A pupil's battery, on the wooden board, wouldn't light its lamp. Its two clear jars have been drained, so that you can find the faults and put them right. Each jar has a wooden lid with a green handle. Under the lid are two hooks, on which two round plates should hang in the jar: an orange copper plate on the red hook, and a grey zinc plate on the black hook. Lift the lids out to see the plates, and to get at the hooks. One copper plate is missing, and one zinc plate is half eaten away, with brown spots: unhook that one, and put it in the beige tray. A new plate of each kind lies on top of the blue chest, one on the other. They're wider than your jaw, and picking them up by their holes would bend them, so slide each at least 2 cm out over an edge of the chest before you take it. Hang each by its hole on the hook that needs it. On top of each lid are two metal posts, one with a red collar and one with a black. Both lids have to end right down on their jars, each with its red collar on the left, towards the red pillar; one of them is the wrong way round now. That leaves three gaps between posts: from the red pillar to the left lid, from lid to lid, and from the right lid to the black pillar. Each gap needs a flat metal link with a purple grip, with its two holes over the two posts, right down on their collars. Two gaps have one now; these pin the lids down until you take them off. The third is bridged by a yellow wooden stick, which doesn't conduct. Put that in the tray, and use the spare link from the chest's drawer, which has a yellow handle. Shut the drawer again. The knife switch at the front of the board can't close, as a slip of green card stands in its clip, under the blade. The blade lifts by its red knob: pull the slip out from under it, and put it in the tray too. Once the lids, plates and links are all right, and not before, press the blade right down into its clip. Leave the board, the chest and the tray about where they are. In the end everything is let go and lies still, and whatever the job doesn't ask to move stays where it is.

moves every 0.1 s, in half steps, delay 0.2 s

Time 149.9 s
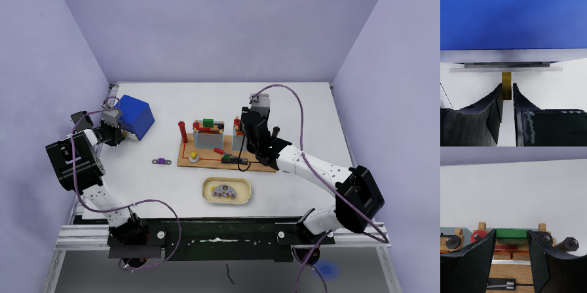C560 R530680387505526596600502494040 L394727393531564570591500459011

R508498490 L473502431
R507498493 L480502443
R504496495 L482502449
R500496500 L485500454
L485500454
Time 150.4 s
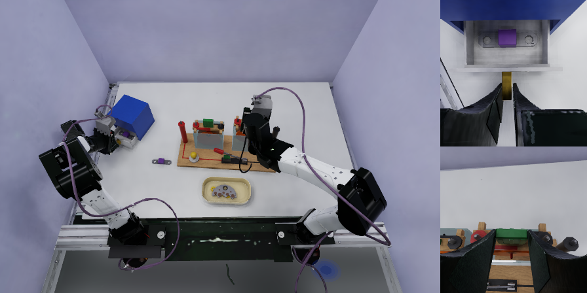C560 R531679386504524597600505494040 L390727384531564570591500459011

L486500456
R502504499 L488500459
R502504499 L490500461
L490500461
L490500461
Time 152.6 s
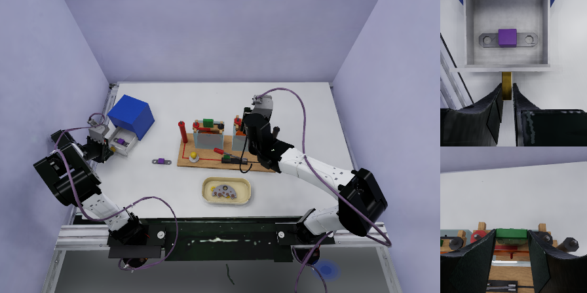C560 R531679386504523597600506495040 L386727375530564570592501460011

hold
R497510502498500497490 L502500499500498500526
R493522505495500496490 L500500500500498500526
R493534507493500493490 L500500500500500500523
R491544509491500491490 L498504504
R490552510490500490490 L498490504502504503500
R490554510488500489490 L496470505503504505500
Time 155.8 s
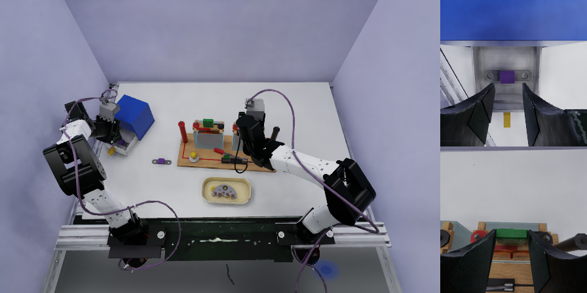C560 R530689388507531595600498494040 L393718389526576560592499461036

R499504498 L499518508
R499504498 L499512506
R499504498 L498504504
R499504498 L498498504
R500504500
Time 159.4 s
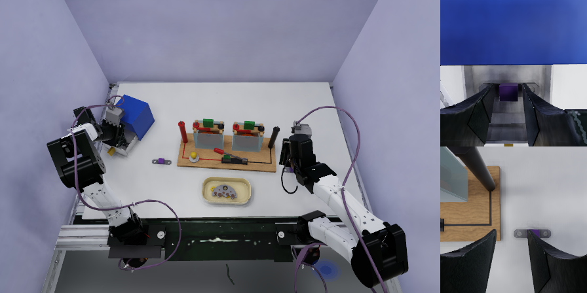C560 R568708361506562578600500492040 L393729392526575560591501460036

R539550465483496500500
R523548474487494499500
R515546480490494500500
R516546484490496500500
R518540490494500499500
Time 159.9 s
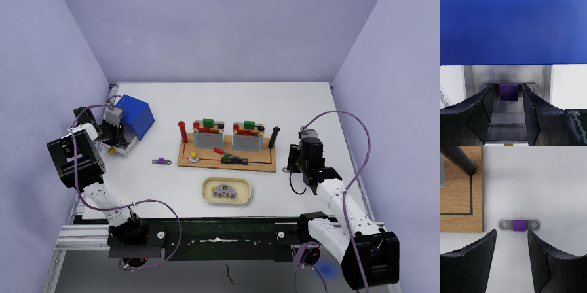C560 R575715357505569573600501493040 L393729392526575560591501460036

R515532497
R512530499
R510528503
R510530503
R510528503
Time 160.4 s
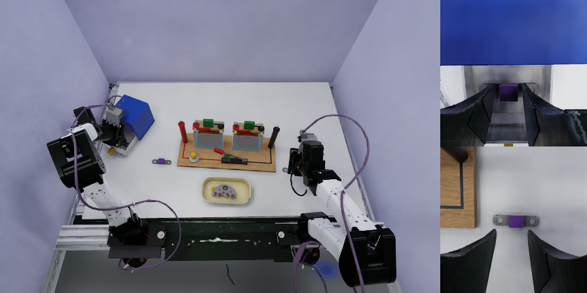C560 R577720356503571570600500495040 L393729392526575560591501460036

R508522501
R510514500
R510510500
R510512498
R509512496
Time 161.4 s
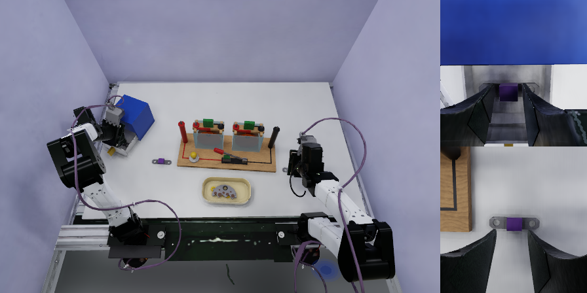C560 R578724356504571570600500494040 L393729392526575560591501460036

hold
hold
hold
R501512504 L499500498498500501477
R502524510 L500500500498500501477
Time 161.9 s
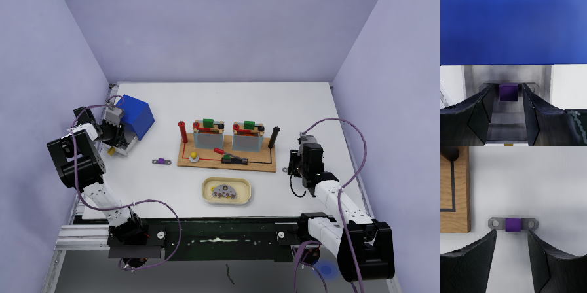C560 R578724356504571571600500494040 L393729392526575560591501460036

R502536513 L500500500498500501483
R502538513 L500500500498500501490
R500530514 L500500500498500501490
R500520514 L500500500498500501490
R500508514506500501500 L500480500
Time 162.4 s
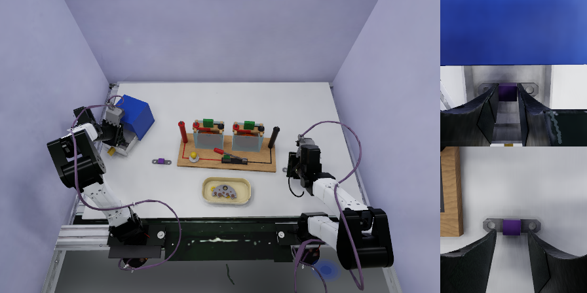C560 R578731356505573568600500494040 L393729392526576560592501460024

R500500510 L500460500
L500444497
L498432501
L495424506506500501490
L494420512511500502490
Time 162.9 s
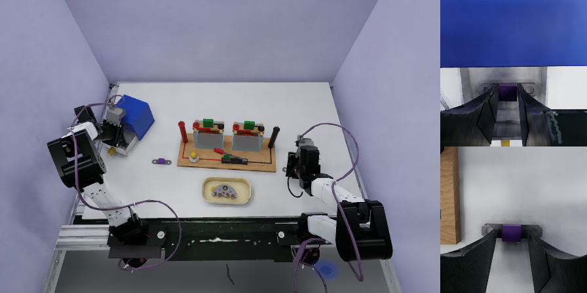C560 R578732358504571570600500494040 L394728390526578557591498460024

L494422512512500504490
L494428512512500504490
L494432512512500504490
L493432515512500504490
L493430515514500502490
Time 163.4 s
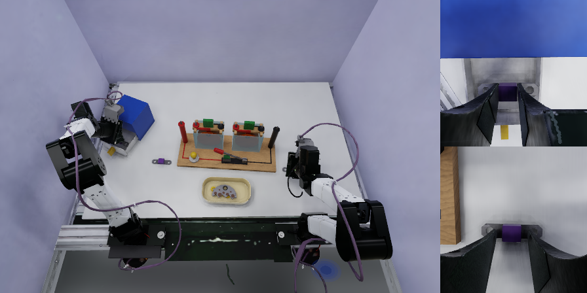C560 R578732358504571570600500494040 L394723390527579555592497460024

L493430515514500502490
L493436515515500504490
L493442515515500504490
L493448515514500502490
L493450515514500502490
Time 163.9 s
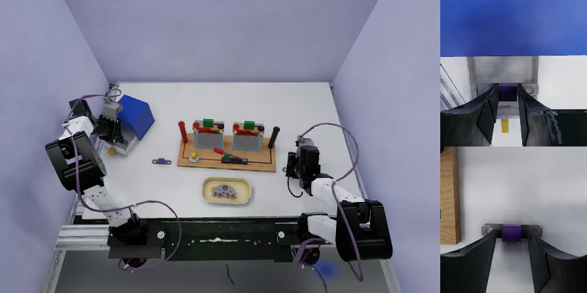C560 R578732358504571570600500494040 L394720390527579555592497460024

L493450515514500502490
L491450516515500504490
L493452515514500502490
L496464512511500502490
L500484507
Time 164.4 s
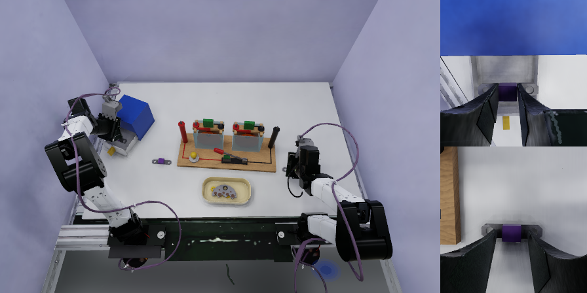C560 R578732358504571570600500494040 L394717390526578557592499460024

L504502502
L504508499
L504508499
L504508499
L503508500
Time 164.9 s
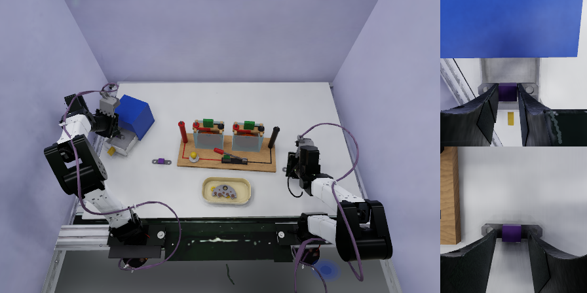C560 R578732358504571570600500494040 L393713392525576560591502460024

L502508499
L502510499
L500510500
L500510500
L499508498
R500500500500500500473 L517500496
R500502500500500500473 L533492491499498498490
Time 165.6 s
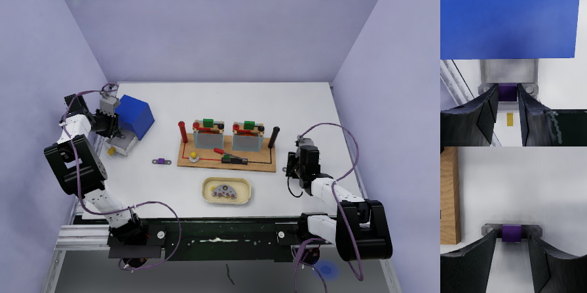C560 R578732358504571570600500494040 L394713392526575560591501459024

R500502500500500500480 L557478484499494498490
R500502500500500500490 L574464477499492498490
R500502500500500500490 L580444475502490503490
R500502500500500500490 L574434477503488505490
L568442475502484506490
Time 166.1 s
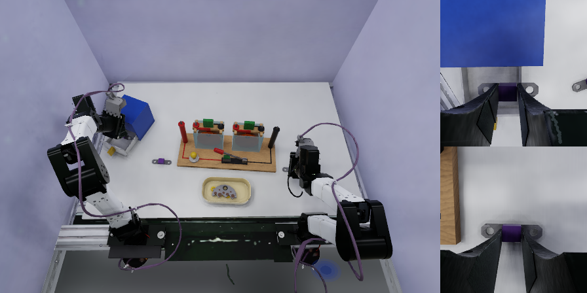C560 R578732358504571570600500494024 L403712390529576559591497459024

L567454473498482504490
L545472473496482505490
R499490498 L544472472495482503490
R500478497 L547472469495482503490
R500468497 L559466466495482503490
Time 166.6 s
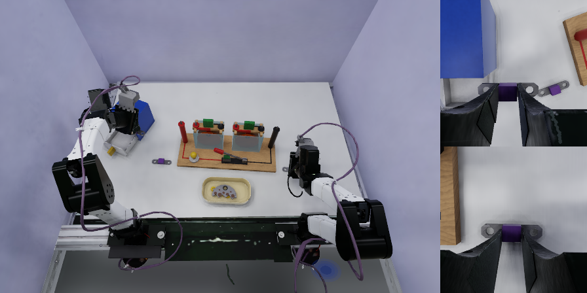C560 R578732359504571570600500494024 L419701389528573563592498461024

R499466498 L547470469496484505490
R495446511 L544470469496482505490
R489426522510498500490 L541470469495480506490
R483410531513498501490 L551466469495478506490
R485418530516498501490 L542466473497482507490
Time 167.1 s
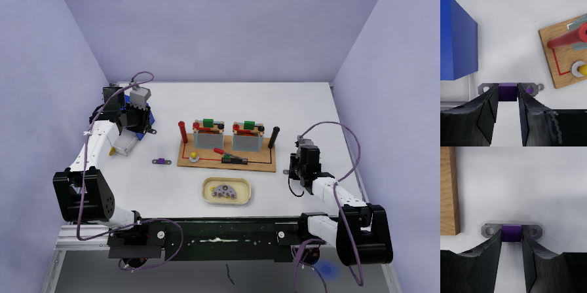C560 R578731356504576565600499494024 L432694385526573563593497465024

R477418530513500501490 L538454478502480506490
R473416531510502500490 L537444484505478507490
R464402540511502502490 L548432486506478505490
R473412538513504501490 L541438488509482506490
R475418534510506500490 L537438486508480504490
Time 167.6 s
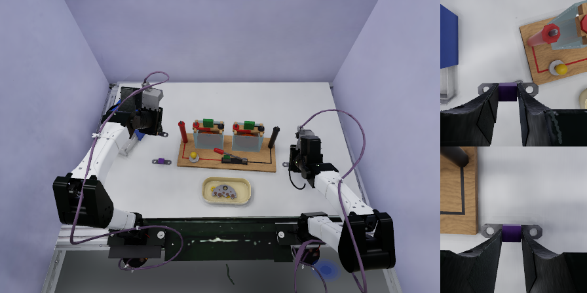C560 R575719360502574567600500496024 L445691380524576561595496469024

R476422529507506500490 L534440486506478505490
R470410533510506500490 L546434485506478505490
R474416533513504501490 L536440489509480506490
R473418534513506501490 L536450489506478505490
R471420535510506500490 L534458489503476508490
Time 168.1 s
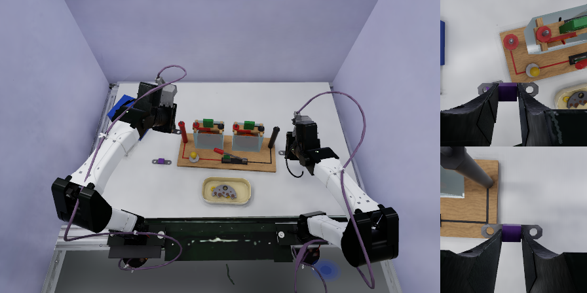C560 R569706366501573569600501497024 L459682377523574563596495471024

R464412542510506500490 L545452488503476508490
R470420538513504501490 L534456493505480507490
R469422539514506502490 L531458493505478507490
R466428539511506502490 L531460493503476508490
R453422548511506502490 L544452493503476508490
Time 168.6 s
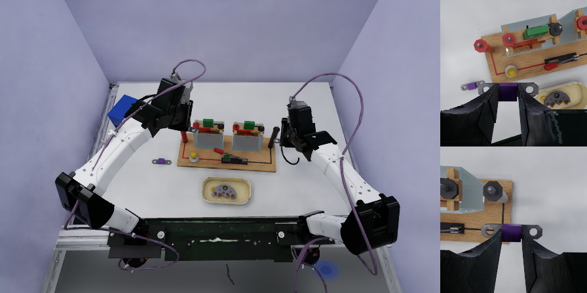C560 R563695372501572570600502497024 L472674373522574564596494474024

R461430542514504502490 L537460494506480508490
R465434537514506502490 L536470502506478508490
R470440533514506502490 L534478510506476508490
R464436540514506502490 L547476518506476508490
R466442539514504502490 L553490531507478507490
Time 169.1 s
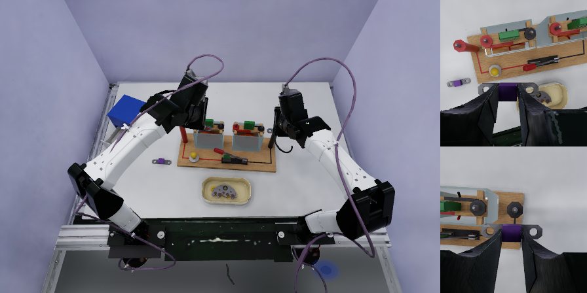C560 R556687379500571570600502497024 L485668371519574564597493479024

R472450530514506502490 L549504539507480507490
R480456524514506502490 L542514549509478509490
R485474518514506502490 L539522558509480509490
R489486515514504502490 L540522565510480508490
R492496513514504502490 L536524562510484508490
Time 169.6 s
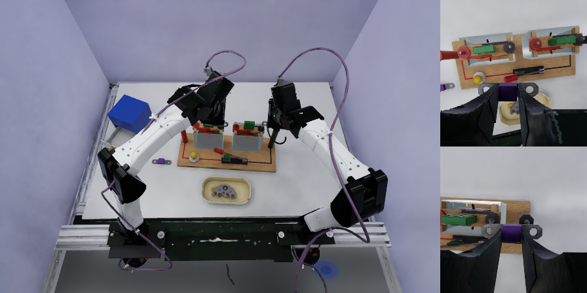C560 R551684384500571571600502497024 L500671377516575564599493485024

R492504513514504502490 L530520560512484506490
R492506513514504502490 L522516553512486506490
R492498513517504503490 L514506544513486505490
R490486517517504503490 L504504534513488505490
R491480516517504503490 L496504525513490505490
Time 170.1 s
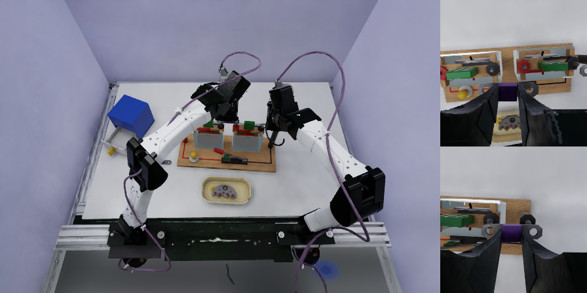C560 R551688384501572570600502497024 L510680386512576564599494489024

R491474516517504503490 L492504520515490504490
R490474514517504503490 L489510520513490505490
R492476513517504503490 L486510515512490506490
R492476513517504503490 L486490515515492504490
R494478512514504502490 L486486515515492504490
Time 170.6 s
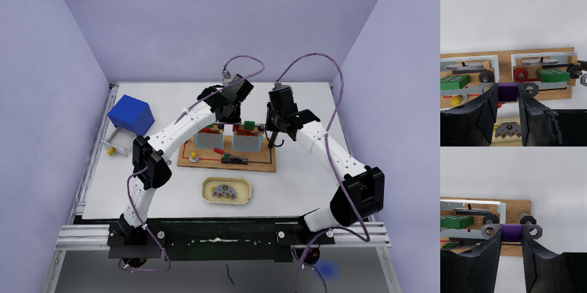C560 R551689384501571570600502496024 L512685388511576563599494490024

R497480507511502502490 L484488511515492504490
R501482504508502501490 L484486511515492504490
R500486500 L481484511515492504490
R500490497 L481470511517492503490
R500496497 L481468508515492504490
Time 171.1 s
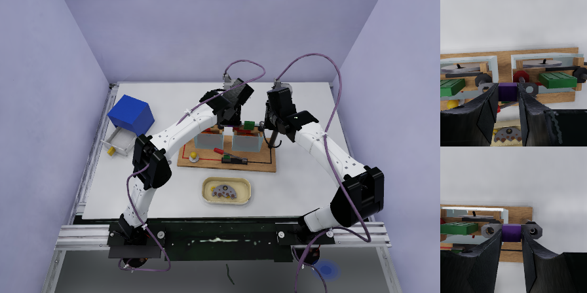C560 R550687386502567574600503495024 L512690389511577563599494490024

L481470508515492504490
R500504497 L480470507513492505490
R500504497 L479470508513492505490
R500504497 L480470507512492504490
R500504497 L483472507512494504490
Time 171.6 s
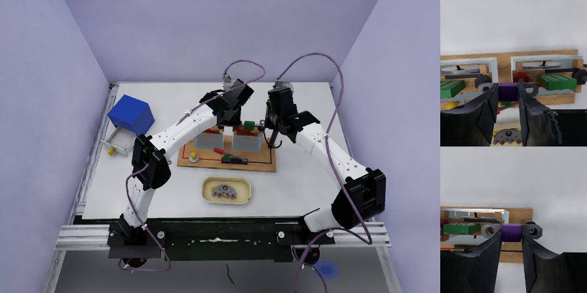C560 R550685386502566576600503495024 L512690389510576565599494491024

R500504497 L489480505508496501490
R500504497 L495492503
R500504497 L500504503
R500504497 L500510500
R500504497 L502510499
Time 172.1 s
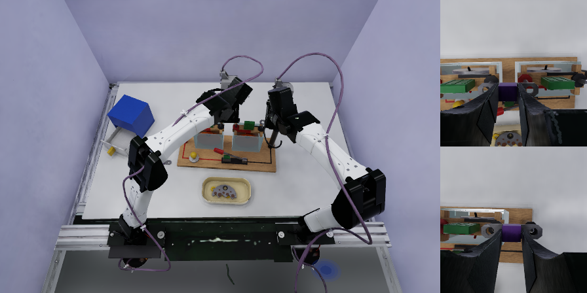C560 R550685386502566576600503495024 L510685390508571570600495494024

R500504497 L502510499
R499504498 L502510499
R499504498 L502510499
R499504498 L502508499
L502508499
L503506500
L503506500
R500506500 L503516500497500502490
R500512500497500500490 L502524503495500503490
R498514501 L502532503495500506490
R497514502494500499490 L505538504493500507490
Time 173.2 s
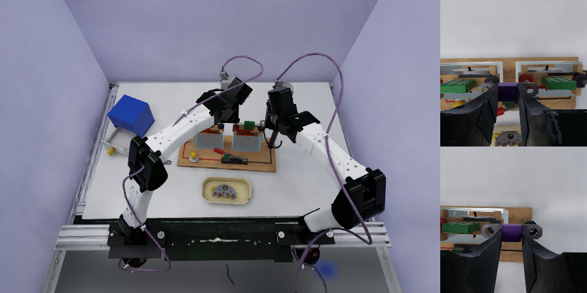C560 R550686386502566575600503495024 L510685390507572570600496494024

R497512502 L505540504493500507490
R497512502 L502534503495500506490
R497510502 L502528503496500505490
R496506505 L501524502495500503490
R496506505 L502526503495500503490
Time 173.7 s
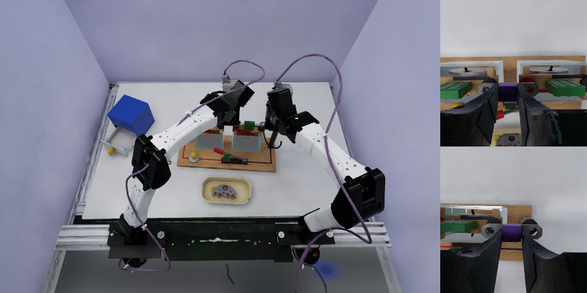C560 R550687385502567574600502495024 L510690391505574567600499494024

R496504505 L502530503495500506490
R496504505 L502534503495500506490
R498500504 L501526502496500505490
R498496504 L501516502
R500492503 L501510502
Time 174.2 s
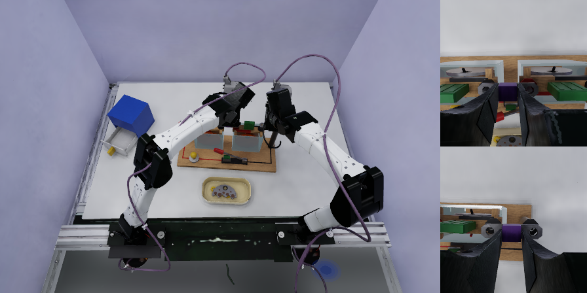C560 R550689386503569573600501495024 L510693391504575566600500494024

R500492503 L501510502
R500492503 L501510502
R498492504 L501510502
R500492503 L501510502
R500492503 L500508500
R498494501
R498494501
hold
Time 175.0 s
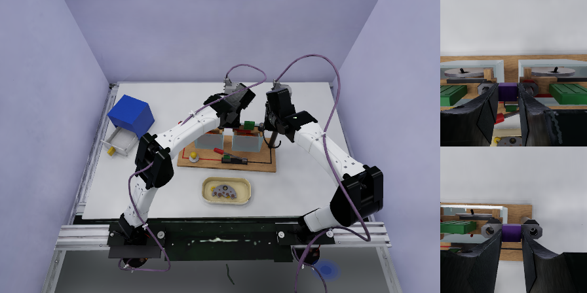C560 R550689386502569573600502495024 L510695391503575566600501494024

hold
hold
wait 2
R500508500 L500500500500500500514
R501516502496500498490 L500500500500500500511
R500522503 L500500500500500500509
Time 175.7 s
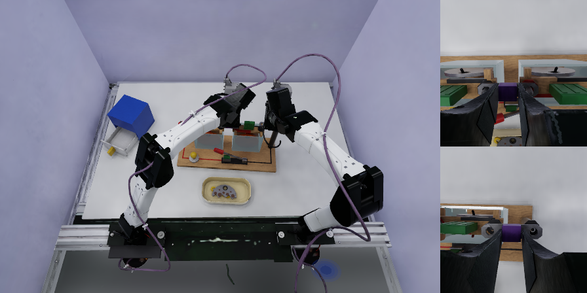C560 R550688386502568573600502495024 L510695391503575566600501494024

R500528503493500497490
R498534504492500496490 L499482498
R498536504492500496490 L498464494
R498536504492500496490 L499440484
R500534503492500496490 L496420473
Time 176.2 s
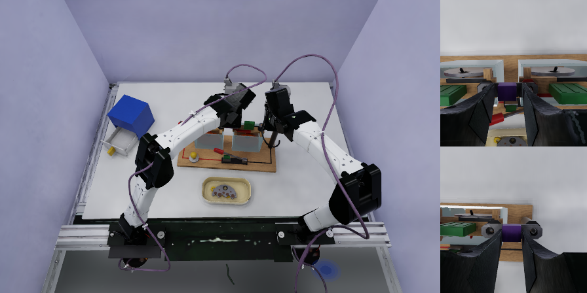C560 R550690386503570572600501495024 L510695391503576565600501494035

R500528503493498497490 L487428450
R500522503 L477448433
R498514501 L444470437497498502500
R496512501 L416466449500500500500
R496512501 L397458472505500494500
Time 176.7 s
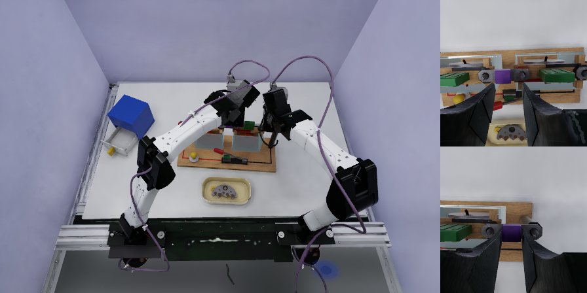C560 R550694387504572569600499495024 L512688385504576565600503491035

R498510501 L399450495511502488500
R498510501 L404456506512506486500
R498508501 L436466506509508489500
R496506501 L441474503508512490500
R498506501 L440476501508512490500
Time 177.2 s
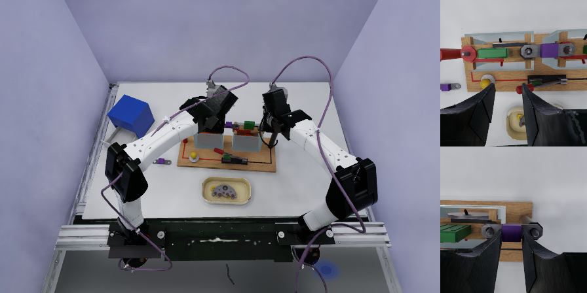C560 R550694387505573569600499495024 L492686379501576565600505492035

R498504501 L421482495506514491500
R498504501 L433474498508510490500
R498504501 L436468499509512489509
R498504501 L438472499509514489509
L423482495506516491508
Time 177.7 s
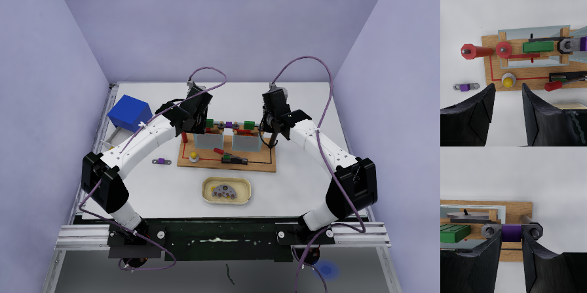C560 R550695387505573568600499495024 L478686379504575566599505489035

L436480496507514493500
R498504501 L441476495509516491500
L442478494509518491500
L427484493507518493500
R498504501 L438484495507514493500
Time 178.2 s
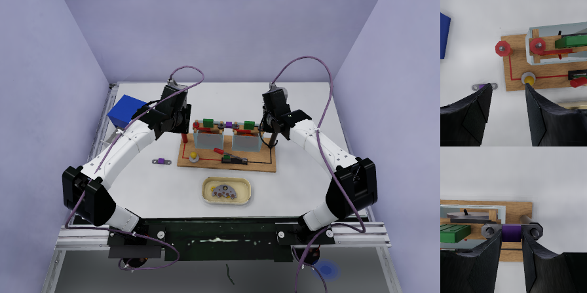C560 R550695387505573568600499495024 L463685379507574567599504485043

L441482495509516491500
R498504501 L444482493509520491500
L431486492509520491500
L444484493508516494500
L448484492510520493500
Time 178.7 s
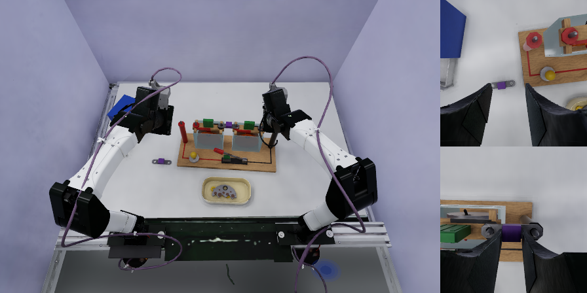C560 R550695387505573568600499495024 L448685378510573567598503482043

L448486492510522493500
L433490491509522491500
L444488493510518493500
L453492492510522493500
L456500489510524493500
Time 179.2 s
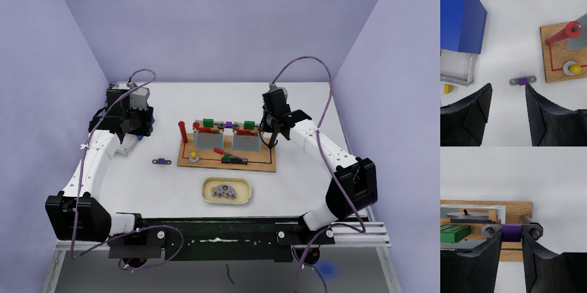C560 R550695387505573568600499495024 L431685377512572568598503481043

L441504490510524493500
L451500493510520493500
L457508494510522493500
L461522496509524491500
L448536495509524491500
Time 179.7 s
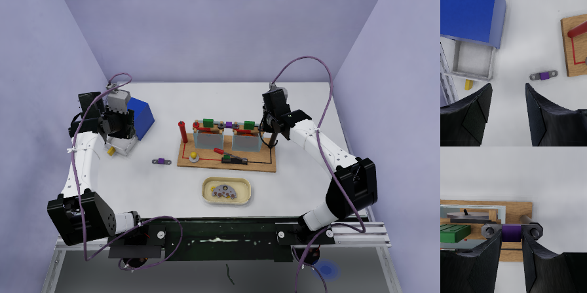C560 R550695387505573568600499495024 L416686376514571569597503477043

L459530497507520493500
R498504501 L464530501510520493500
L468530503511522492500
L455542502513520491500
L464538501510516490500
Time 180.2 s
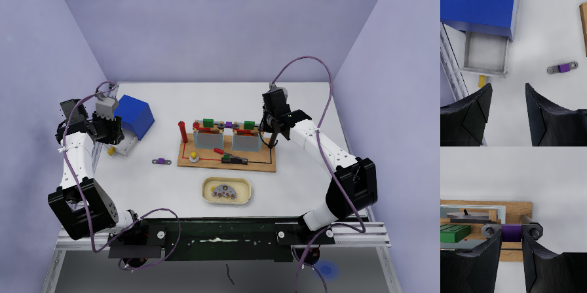C560 R550695387505573568600499495024 L404694375518571568596503472043

L467538501511518492500
L469536505514520492500
R498504501 L457544505514520492500
R498504501 L467536501511516492500
L472540502511516492500
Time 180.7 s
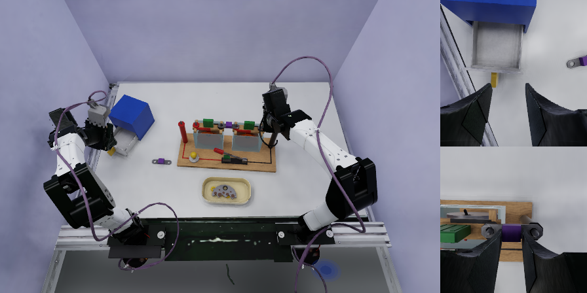C560 R550695387505573568600499495024 L393703374522570568595502468043

L476538504514516492500
L482530505516514491500
L493542505513512491500
L510540508513512491500
L518536512513512491500
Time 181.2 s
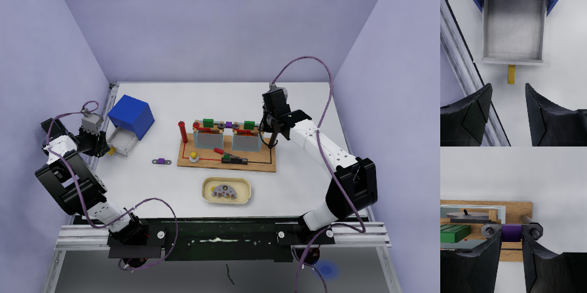C560 R550695387505573568600499495024 L384714373524570567594502465043

L516524513513508491500
R498504501 L516518513513508491500
L518512512513508491500
L520512511512508489500
R498504501 L521514509509506489500
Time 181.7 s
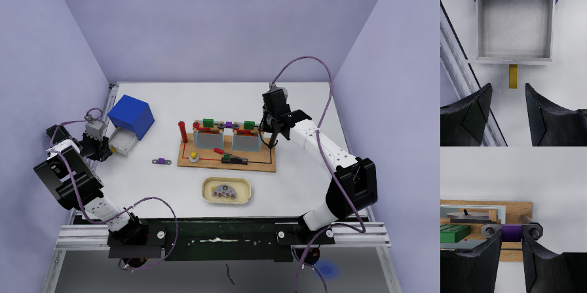C560 R550695387505573568600499495024 L383722374525570567593503463043

R498504501 L522508507509506489500
R498504501 L522506507509506489500
L521506505509506489500
R498504501 L522510507508506487500
L523508506508506487500
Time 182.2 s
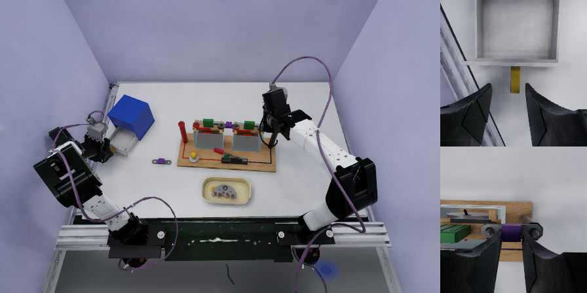C560 R550695387505573568600499495024 L383726374524569568593504463043

R498504501 L522502504508506487500
R498504501 L524496503508506487500
R497504500 L524492503508506487500
R498504501 L524492503507506485500
L526494502507506485500
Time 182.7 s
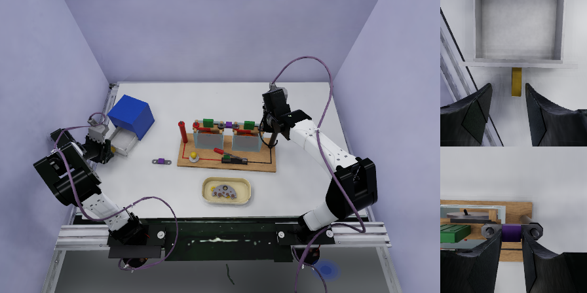C560 R550695387505573568600499495024 L382728375524569569593505463043

L523494501505506487500
L520496501505504489500
L513496501503502493500
R497504500 L509498499
R498504501
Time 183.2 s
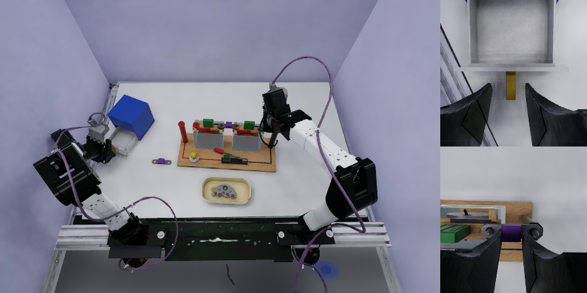C560 R550695387505573568600499495024 L385727375529566570592502460043

hold
hold
hold
R497504500500500500514 L497498500500500500460
R497504500500500500511 L497498500500500500460
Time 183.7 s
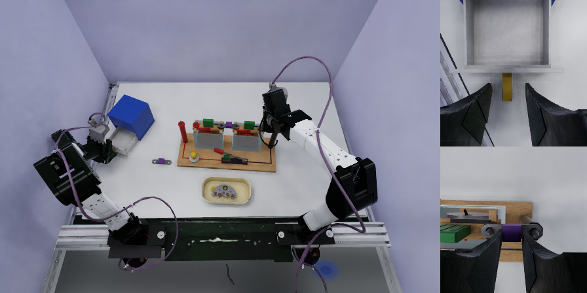C560 R550695387505573569600499495024 L386727375530565570592501460043

R498504501500500500509 L497498500500500500469
R505504497 L500500500500500500490
R504484492 L500500500500500500490
R504466488 L500500500500500500490
R499444478498500497500 L504498512
